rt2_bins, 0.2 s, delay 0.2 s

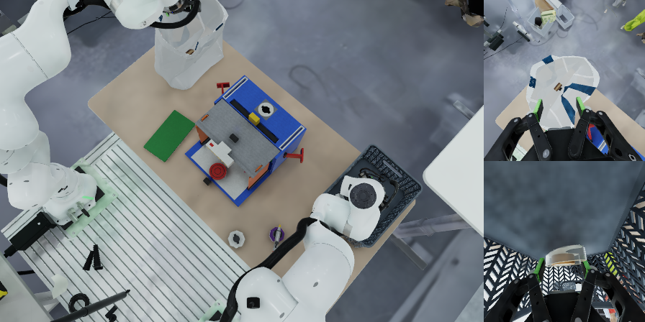R 762 -449 35, 47 -17 -87, 34 94 -1, 71. L 677 403 328, 34 32 -89, 68 -73 0, 73. Camera 255 -259 1183, 21 20 -96, 68 -73 0

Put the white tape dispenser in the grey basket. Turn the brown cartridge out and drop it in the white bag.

0 128 128 129 128 128 128 0 111 118 130 118 128 124 22
